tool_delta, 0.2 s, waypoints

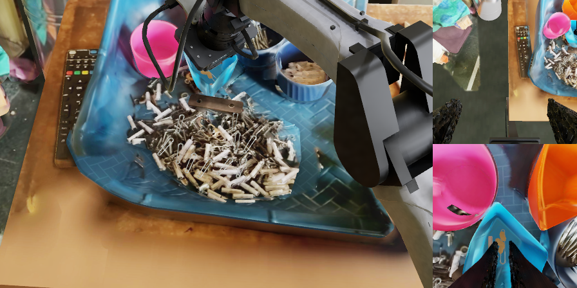R -17 664 591, -19 93 31, 79 -4 61, 15. L -301 421 411, 2 90 45, 100 1 -6, 94. Camera 717, 0 84 55, 100 0 0

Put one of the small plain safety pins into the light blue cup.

R519498442501507503499 L500500500
